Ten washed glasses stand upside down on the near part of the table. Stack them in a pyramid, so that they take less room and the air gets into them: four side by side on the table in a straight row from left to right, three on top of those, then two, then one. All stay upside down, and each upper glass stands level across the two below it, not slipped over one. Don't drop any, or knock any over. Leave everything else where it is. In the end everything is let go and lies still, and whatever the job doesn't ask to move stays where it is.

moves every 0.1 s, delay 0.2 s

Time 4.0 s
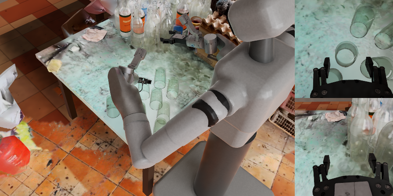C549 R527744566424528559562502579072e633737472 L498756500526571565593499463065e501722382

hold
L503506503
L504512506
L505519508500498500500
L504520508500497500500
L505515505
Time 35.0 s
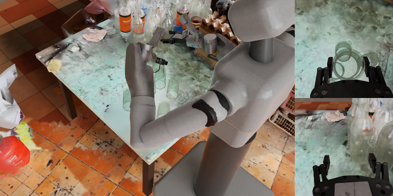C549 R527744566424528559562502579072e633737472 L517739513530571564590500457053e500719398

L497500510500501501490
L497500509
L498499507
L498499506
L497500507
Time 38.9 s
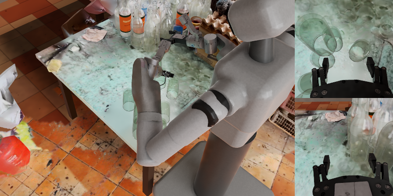C549 R527744566424528559562502579072e633737472 L525749501527571565592500461069e508726384

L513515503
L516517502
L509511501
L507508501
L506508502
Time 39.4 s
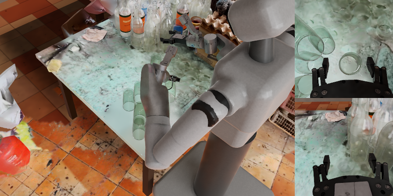C549 R527744566424528559562502579072e633737472 L531754502527571565593500462069e513730383

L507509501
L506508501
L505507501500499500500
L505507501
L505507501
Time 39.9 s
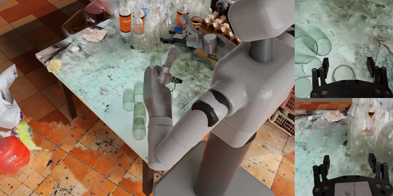C549 R527744566424528559562502579072e633737472 L534758502526571566593500463069e516731383

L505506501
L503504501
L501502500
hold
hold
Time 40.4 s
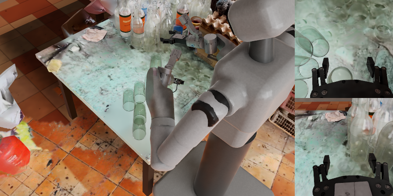C549 R527744566424528559562502579072e633737472 L535760503526571566593500463069e517731383

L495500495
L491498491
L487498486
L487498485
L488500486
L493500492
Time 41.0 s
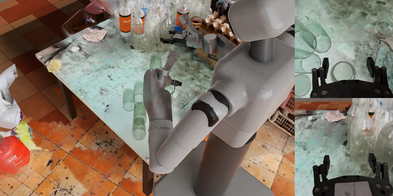C549 R527744566424528559562502579072e633737472 L531759498526571565593500463069e516730379

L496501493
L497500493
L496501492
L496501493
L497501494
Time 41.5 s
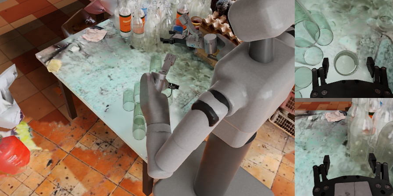C549 R527744566424528559562502579072e633737472 L528760495526571566593500463069e515729375

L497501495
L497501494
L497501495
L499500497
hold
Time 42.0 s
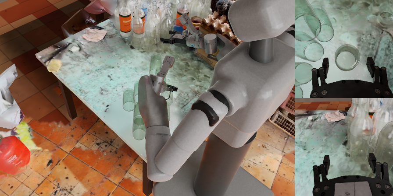C549 R527744566424528559562502579072e633737472 L527760492526571565593500463069e515729373

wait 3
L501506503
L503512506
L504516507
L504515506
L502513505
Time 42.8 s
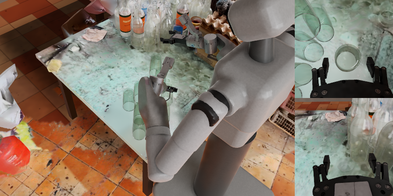C549 R527744566424528559562502579072e633737472 L528764494526571566593500463069e515729373

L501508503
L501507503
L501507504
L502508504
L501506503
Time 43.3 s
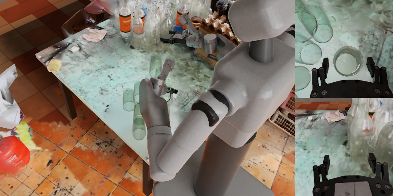C549 R527744566424528559562502579072e633737472 L528768496526571566593500463069e517730374

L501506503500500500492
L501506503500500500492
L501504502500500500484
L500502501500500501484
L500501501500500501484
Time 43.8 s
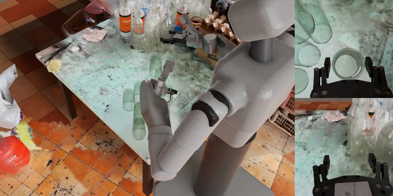C549 R527744566424528559562502579072e633737472 L529770497527571566593500463056e518731375

L500501500500500500484
L500501500500500500492
L499494500500500500492
L498487500500500500492
L492472500
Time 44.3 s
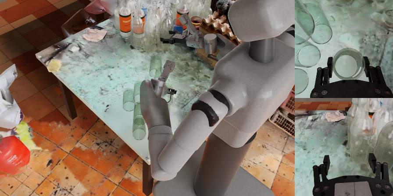C549 R527744566424528559562502579072e633737472 L529770496526571565593500463053e517730375

L485460500
L477451500
L473449499
L471449501
L471451502
